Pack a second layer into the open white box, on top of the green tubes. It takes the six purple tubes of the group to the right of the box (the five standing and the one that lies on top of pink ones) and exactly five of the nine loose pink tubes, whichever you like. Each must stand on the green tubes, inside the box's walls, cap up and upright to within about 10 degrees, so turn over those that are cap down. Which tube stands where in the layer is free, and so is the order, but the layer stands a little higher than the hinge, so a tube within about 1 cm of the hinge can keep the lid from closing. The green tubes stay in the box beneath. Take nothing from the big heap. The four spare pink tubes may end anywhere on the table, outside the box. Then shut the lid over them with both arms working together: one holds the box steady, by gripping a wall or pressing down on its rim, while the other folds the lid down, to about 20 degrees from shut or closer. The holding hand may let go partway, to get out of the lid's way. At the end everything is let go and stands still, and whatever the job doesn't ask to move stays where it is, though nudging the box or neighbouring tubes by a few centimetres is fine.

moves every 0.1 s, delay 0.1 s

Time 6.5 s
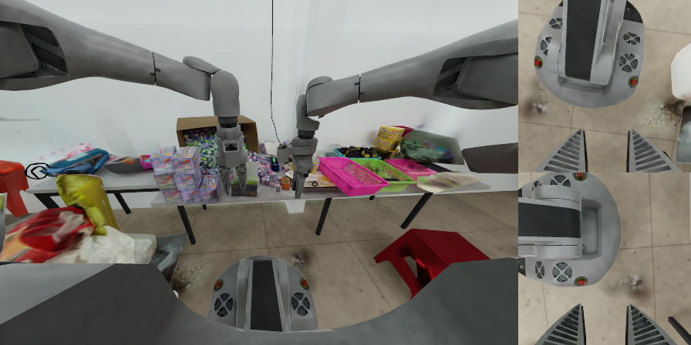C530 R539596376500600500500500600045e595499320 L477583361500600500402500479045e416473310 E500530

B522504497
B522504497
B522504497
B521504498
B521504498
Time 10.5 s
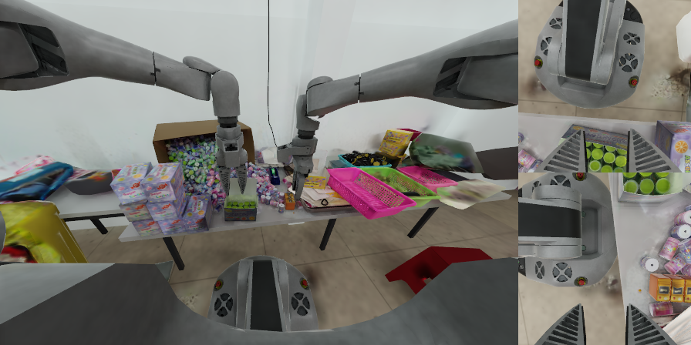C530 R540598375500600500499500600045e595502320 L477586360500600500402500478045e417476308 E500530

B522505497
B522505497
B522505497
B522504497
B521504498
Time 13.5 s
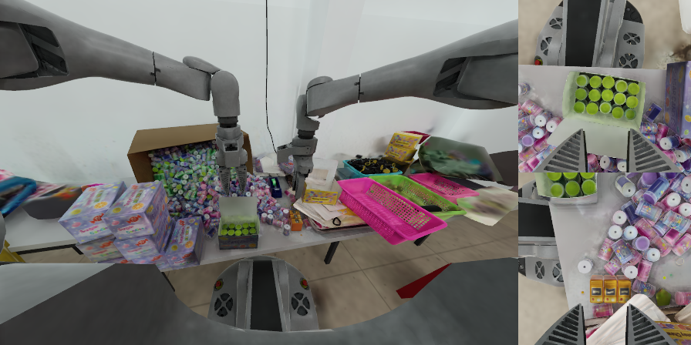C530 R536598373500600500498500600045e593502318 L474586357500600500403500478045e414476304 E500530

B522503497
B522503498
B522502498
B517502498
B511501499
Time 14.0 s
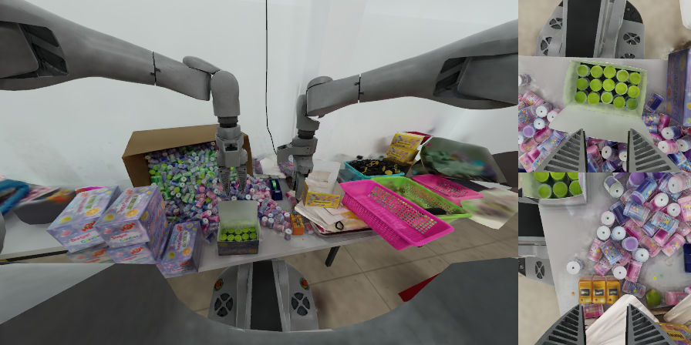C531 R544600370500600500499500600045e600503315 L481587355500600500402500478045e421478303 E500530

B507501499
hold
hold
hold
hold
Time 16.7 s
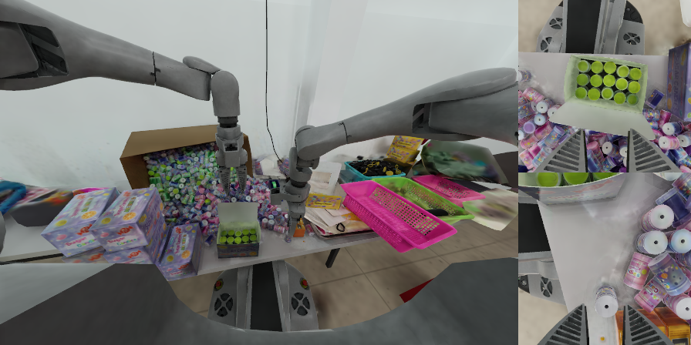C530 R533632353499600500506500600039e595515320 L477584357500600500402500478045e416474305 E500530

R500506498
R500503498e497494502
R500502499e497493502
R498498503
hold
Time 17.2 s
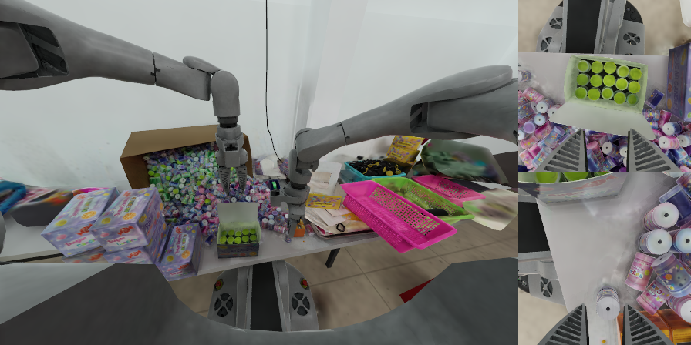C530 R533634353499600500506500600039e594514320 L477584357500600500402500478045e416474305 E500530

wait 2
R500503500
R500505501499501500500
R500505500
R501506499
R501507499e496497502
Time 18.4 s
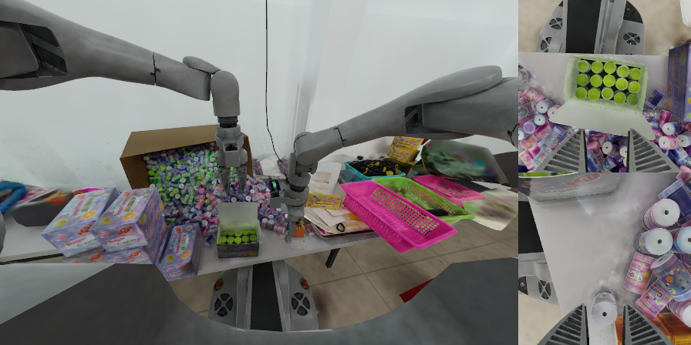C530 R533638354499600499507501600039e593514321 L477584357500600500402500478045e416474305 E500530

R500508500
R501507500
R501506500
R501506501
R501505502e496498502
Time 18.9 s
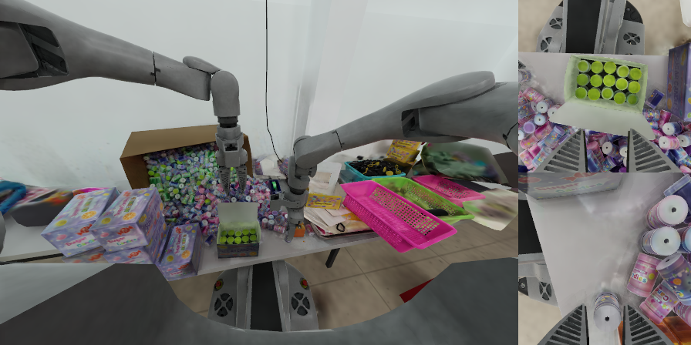C530 R533640353499600499507501600039e593516321 L477584357500600500402500478045e416474305 E500530

R501503502e496497502
R498499502
hold
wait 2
R500499501500501500486 L504498499497497494500
R500500501500501500486 L508495497495495488500
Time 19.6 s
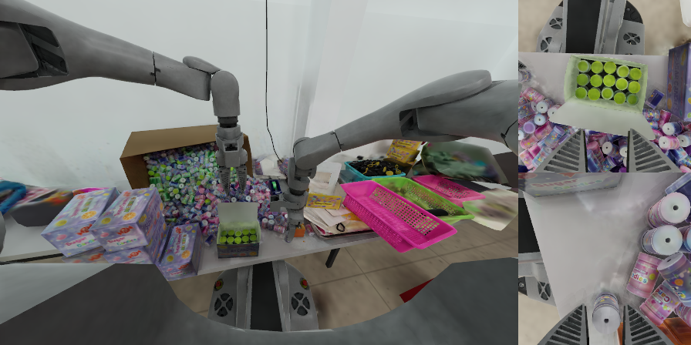C530 R533641353499600499507501600035e592515321 L477584357501600499403501477045e416475305 E500530

R500500501500500499494 L511492497492492482500
L514490495490490479500e482505492
R500491499 L514488496489489477500e482506491
R501482499 L515481499491489476500
R500468500500500501507 L514482500490488476500
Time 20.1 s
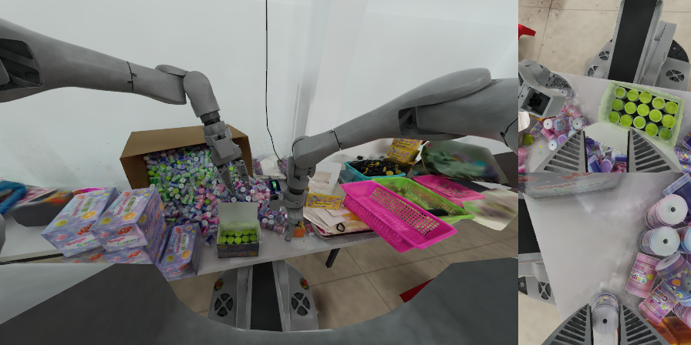C530 R533639353500600499507501600029e592514321 L484579354535593487412528461045e407479302 E500530

R500459501500500502500 L512485498489488476500
R497451503501500508500 L511485498489489476500
R494448503501501513500 L510484499489489476500e483523495
R490449506502501520500 L510483500488489476500e485523495
R489451506501500525500 L510480501489489476500
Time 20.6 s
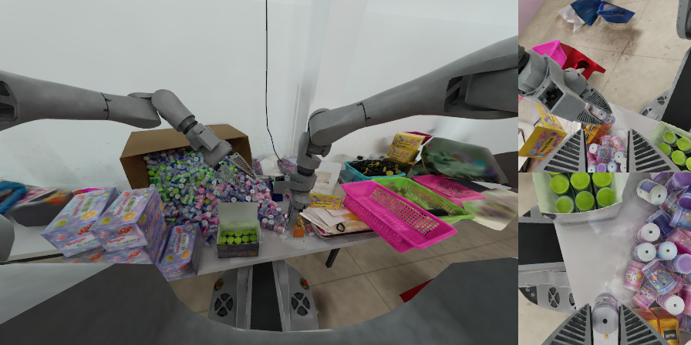C530 R530618353486599498507503600029e602504313 L492569353573566483439551439045e397491298 E500530

R487451505501500528500 L508481501489489476500
R486451506501501529500 L506482501488489476500
R486452505501501530500e536533453 L506482502488489476500
R488453505501501530500e527535458 L505482502488489476500
R490456504500502529500 L503483501490490478500
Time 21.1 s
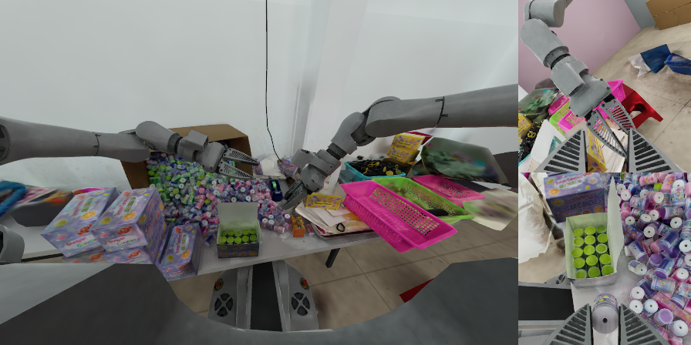C530 R522594354441581498505506600029e624511292 L496557355596526491477557421045e391503295 E500530

R489456504500502529500 L502486501491491481500
R487454503500501530500 L501490501493494486500
R488455503500500529500 L500495501495496491500
R489456503500500529500 L500498500497498496500
R489457502500501529500
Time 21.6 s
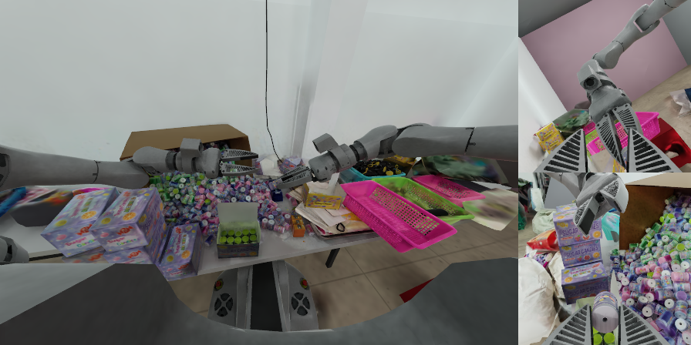C530 R515569355409540498502508600029e629523280 L498551355600501500500550414045e388511294 E500530

R490463501500501526500
R491468500500500523500
R492479500500499516500
R494488499500499510500
R497495499500500505500
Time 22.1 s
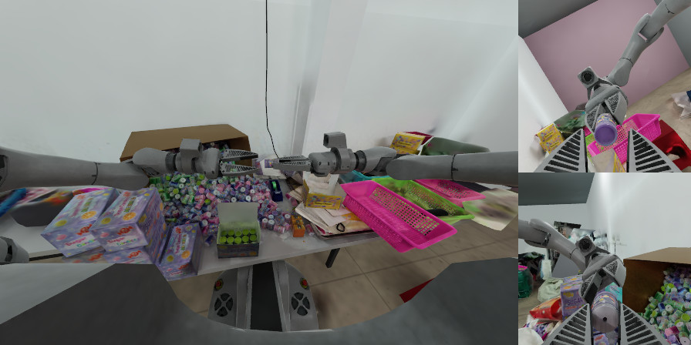C530 R511552356400503499499508600029e629529280 L498551355600500501500550413045e388512294 E500530

hold
hold
hold
hold
L506500501500499498500
L513500502500499497500
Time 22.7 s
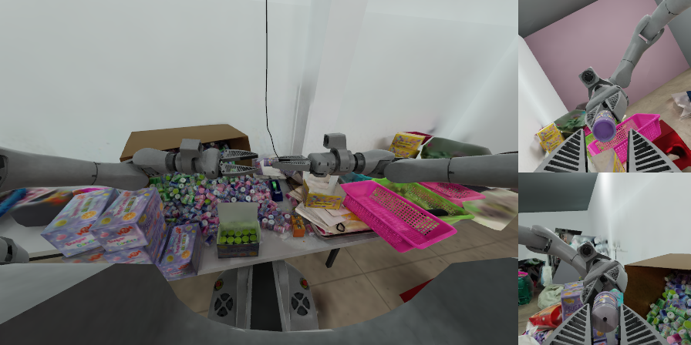C530 R510551356400500499499508600029e629530280 L498551356600500501501549413045e388512294 E500530

L519500499500500497500
L521498498501500497500
L516498498
L511499498
L506499498500501500480
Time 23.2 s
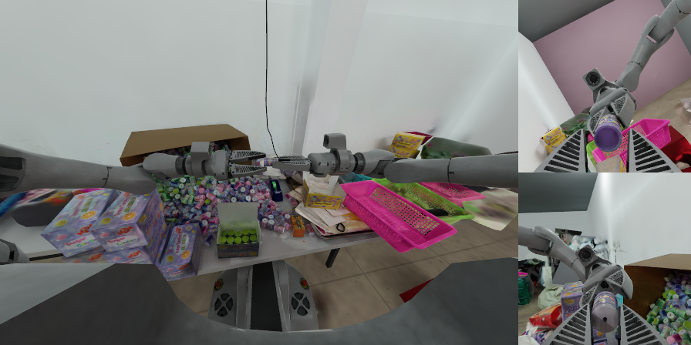C530 R510551356400500499499508600029e629530280 L505551357600495503505549413045e390513297 E500530

Re500495503 L503499498500501500480
Re500495503 L502499499501501500492
R500498501 L501498500
hold
hold
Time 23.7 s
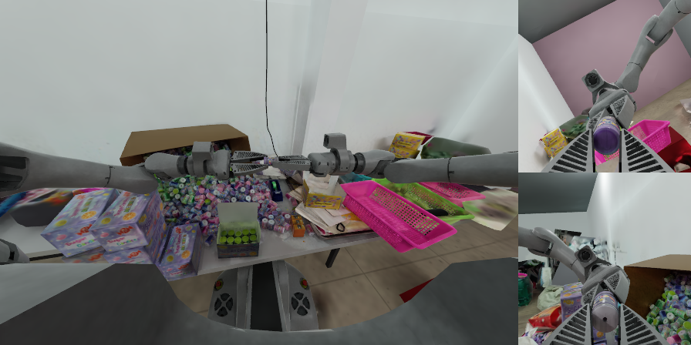C530 R510551356400499500499509600029e629529281 L506550356600495503505549413028e390513297 E500530

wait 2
R500501500500500499514
R500501500500500499510
R500502500499499500506
R500503499
hold
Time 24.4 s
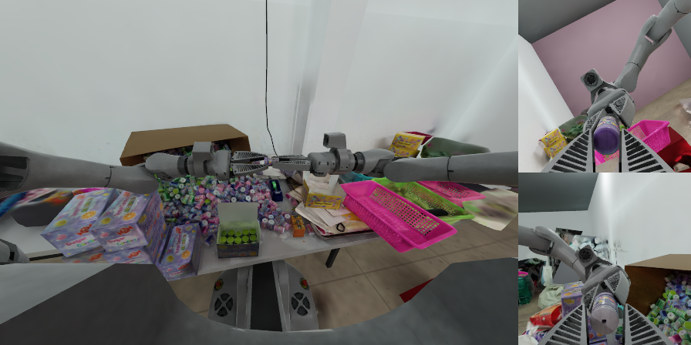C530 R510551356400500499499508600038e629528281 L506551356600495502504550413028e390513297 E500530

hold
R506502501501500498500 L495501500500500501500
R512506502501499496500 L489503500499499502500
R515518505503496491500 L483509501498497507500
R514527507505494486500 L481515501497497512500
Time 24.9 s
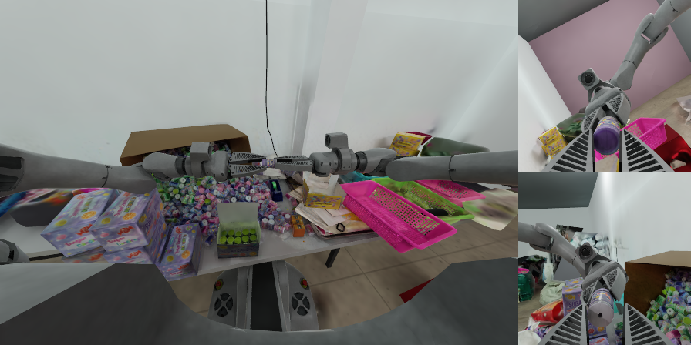C530 R513553356400504497498508600038e628528282 L504552355600498502503549413028e389512295 E500530

R509535509507492480500 L481522500496496518500
R507541511509490477500 L482527500495494523500
R505542512509489475500 L481527500495493525500
R504543512509489475500 L480526500496493525500
R503542513509489475500 L479527499495493526500
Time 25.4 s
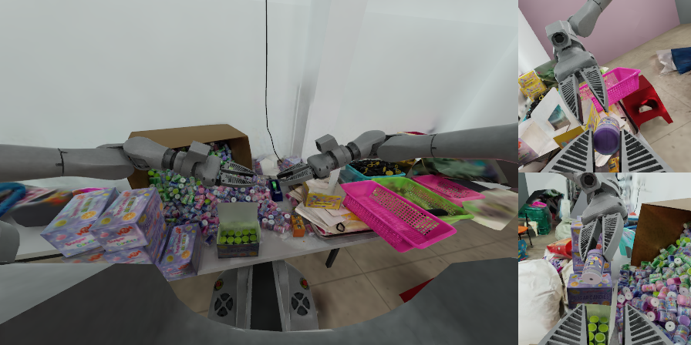C530 R518573360410540486483498599038e623522293 L495568353593535508493539408028e382504279 E500530

R504543512509489475500 L479528497495493526500
R504543512509489475500 L478528496495494526500
R505544513509489475500 L477528495495494526500
R504544513509489475500 L476528494495494527500
R504544513509489475500 L475528492494494527500
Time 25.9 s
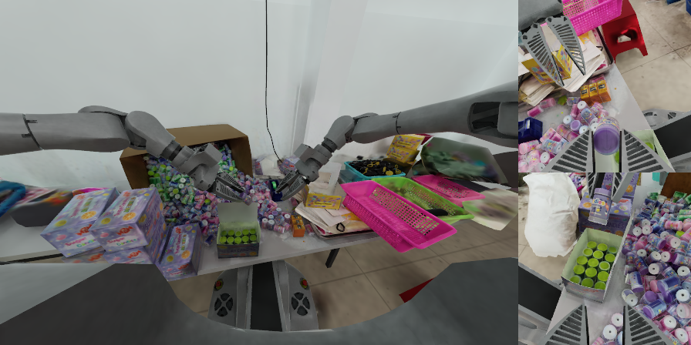C530 R521596366439577481463494593038e611514308 L483585350566574510488524404028e381497273 E500530

R504543512509489475500 L474527492494495527500
R504543512508490476500 L474527492494495527500
R503542510507492480500 L473526491495495528500
R503543508506493484500 L471526490495495528500
R502539504503495490500 L475529490495496524500
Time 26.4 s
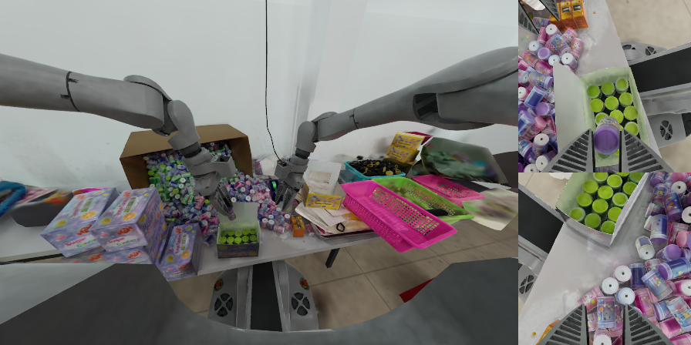C530 R523618372475596486447498585038e595509319 L470598346525597506491508401028e394481288 E500530

R500534501501498495500 L479531492495497520500
R501525501 L486531493496498513500
R502518500 L491530495498498507500
R502509501 L496523496499499503500
R502504501 L498516498
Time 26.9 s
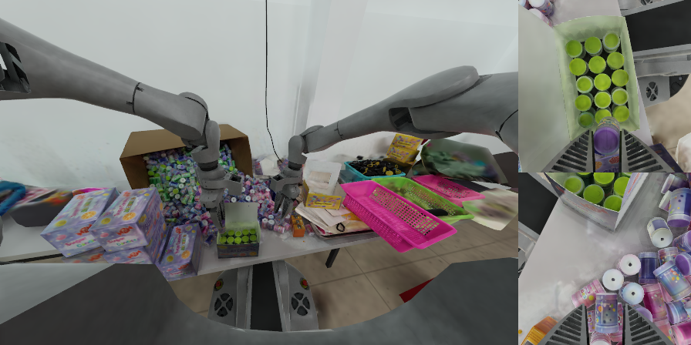C530 R523630372482598488444500583038e590513322 L463612343501600501494501400028e409478302 E500530

R501501502 L499508499
L499503499
hold
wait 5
R501503499 L498502500502499499500
R501505499500499499500 L497504501504499497500
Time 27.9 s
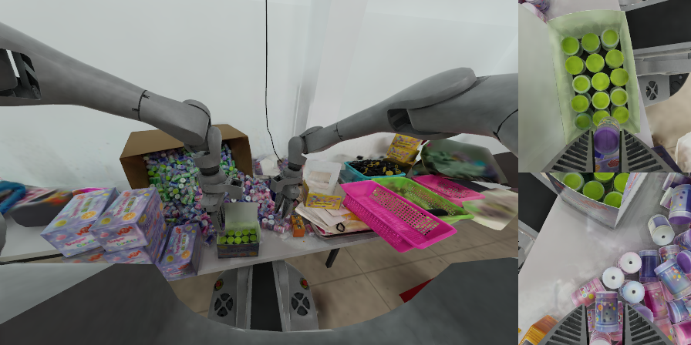C530 R524631372482598488444500583038e589514322 L463615343500600501494501400028e410480304 E500530

R500505500 L497504500503499497500
R500506500 L499503502502500498500
R501507500 L501503503502500498500
R501507500 L501504502
R500505500 L500503501
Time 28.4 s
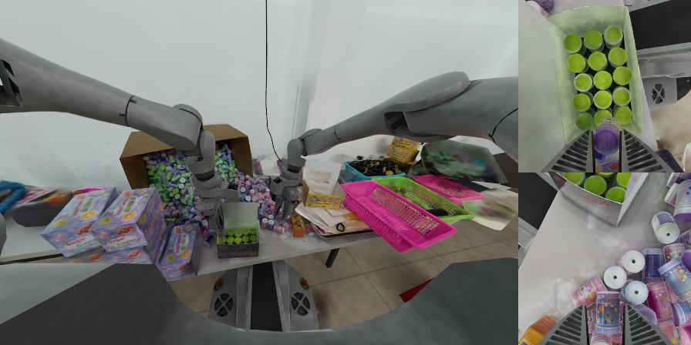C530 R524633372483598488444501583038e589515322 L462617343503600505495505400028e405482302 E500530

R500505500 L501504501
R500506501 L501505502
R500507500 L501506501
R500505500 L501504502
R500505500 L501504502
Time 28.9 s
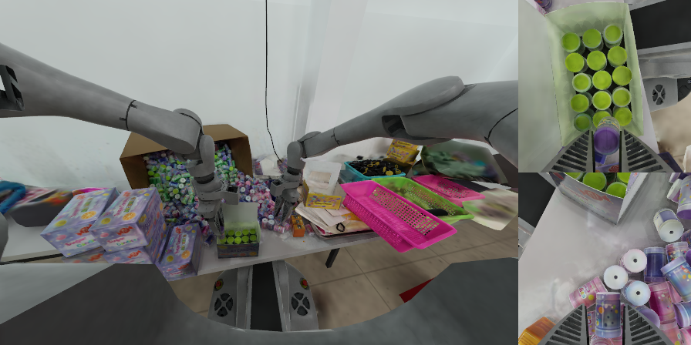C530 R524635372483598488444501583038e588517323 L461619342504600505496505400028e405483302 E500530

R500506501 L501505502
R500507500 L501506502
R500505500 L501504502
R500505500 L501504502
R500506500 L501505503
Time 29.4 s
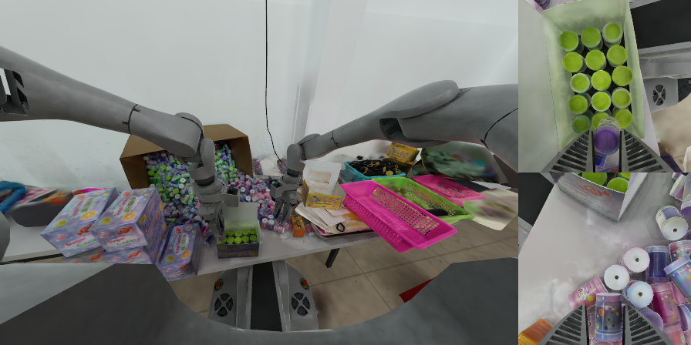C530 R524638372483598488444501583038e588518323 L462621342504600505496505400028e405484303 E500530

R501507500 L501506502
R501505500 L501504502
R500504500 L501505502
R500504501 L501506503
R500504501 L501506502
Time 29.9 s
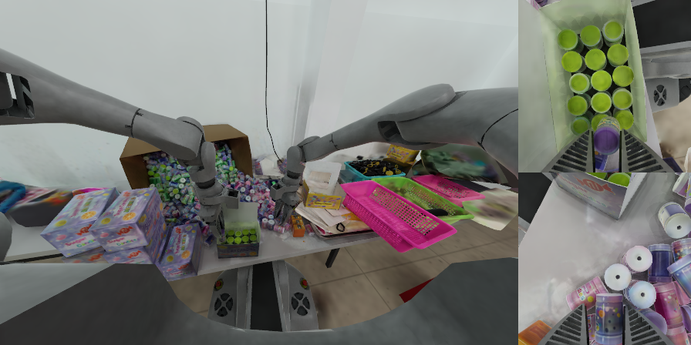C530 R524640372483598488444501583038e588519323 L462624343504600505496505400028e405485304 E500530

R500503500 L501504502
L500504502
L500505502
L500505502
L500505502
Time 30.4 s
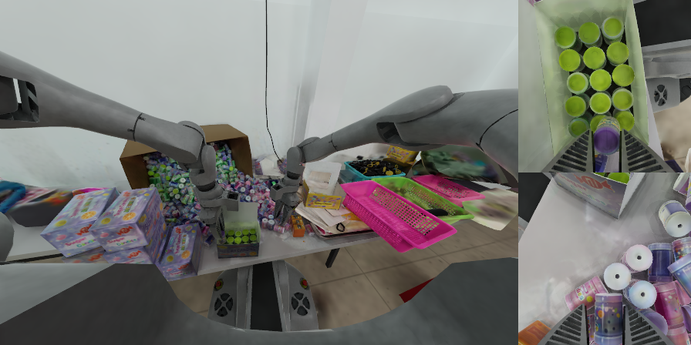C530 R524641372483598488444501583038e587520323 L461626342504600505496505400028e406487305 E500530

L499505502
L500504502
L500500500
hold
hold
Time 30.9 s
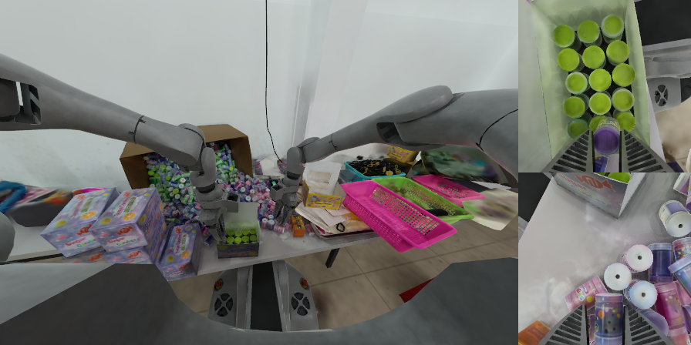C530 R524641372483598488444501583038e587520323 L461627342504600505495505400028e406488305 E500530

hold
hold
R500500500500500500486 L500499502
R500500500500500500486 L500498504
R501500500500500500494 L500498504
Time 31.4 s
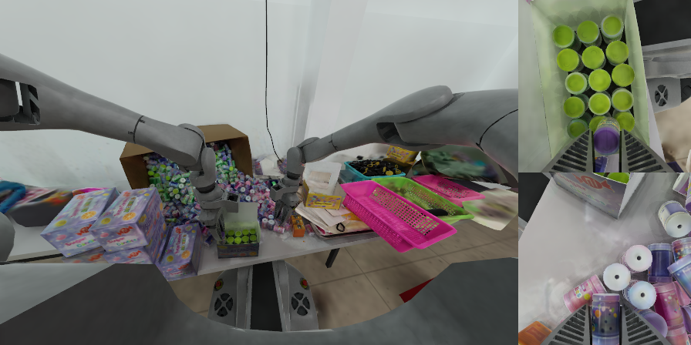C530 R524641372483598488444500583030e588520323 L461627342504600505495505400028e406488305 E500530

L501499503
R501491500 L501499502500500500505
R501481500 L501499502500500500505
R499471501501496501500 L502497501
R497467500502493502500 L502494500
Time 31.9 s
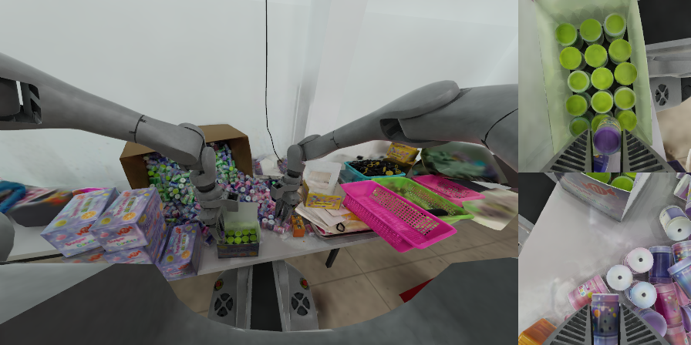C530 R525637372483598487442501582028e589517322 L461627343503600505496505400031e406487305 E500530

R495470498504485504500 L501487500
R495474497506479506500 L500481501
R493479494507475507500 L502479503501502499500
R493483493507474507500 L504480503502503498500
R492485492507473508500e512502494 L511479505504509495500
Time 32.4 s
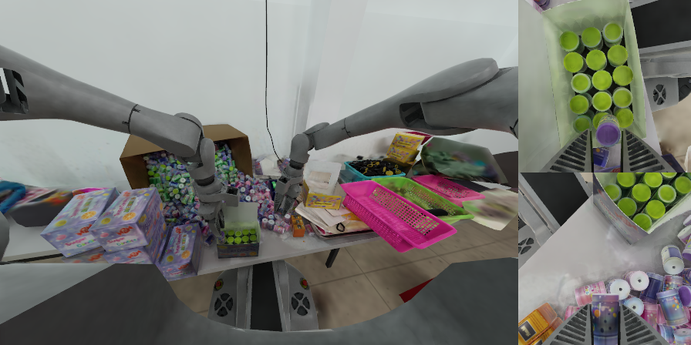C530 R523625369480597490419489558028e594511320 L462620343504600505494505400031e405484302 E500530

R492485492508473508500e512504494 L517477507506514493500
R491486490508473508500 L526476509508519489508
R491486489508473507500 L530477510509522487508
R491485490509473507500 L532477508509523487509
R491485491509473507500 L533477507509523487505
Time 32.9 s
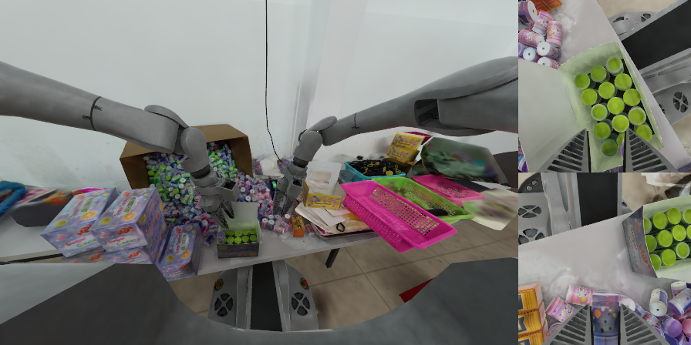C530 R520619365473596492404473510028e598511318 L472611347522597513466520408038e397482292 E500530

R491485491509473507500 L532478506509524486500e478519482
R492486490510473506500 L531478506510524486500e481520486
R492487488510474506500 L530480503509523487500
R492486488510474506500e510512495 L529480502509523487500
R493487488510474506500e510513494 L528479502509524487500
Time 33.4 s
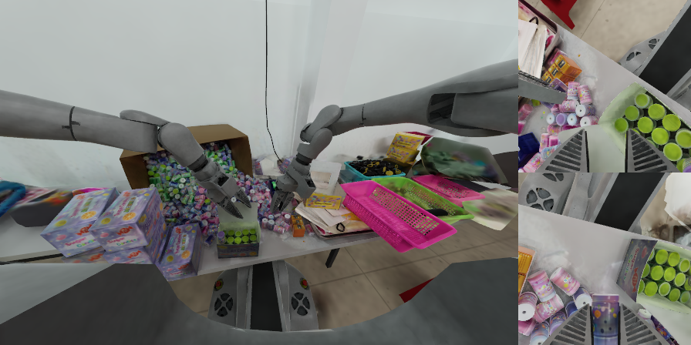C530 R516612362466594496415467458028e601513316 L488600350549586514439545435041e389488286 E500530

R494490485510474506500 L528480501508524487500
R493489485510474506500 L525484500507522489500
R493489486511475505500 L521488498507520490500
R493489486511475505500 L515492497505514493500
R491487487512474506500e515495487 L510496497502509496500
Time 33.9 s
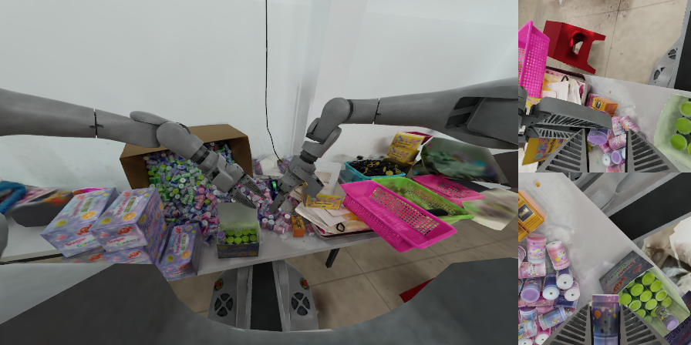C530 R514607357460591498448475419028e607517312 L501590351568573504432566468041e392491292 E500530

R490486489513475506500e516493485 L505498499501505498500
R489482492515475506500
R490483492513477505500
R491485491512479505500
R493488495509485504500
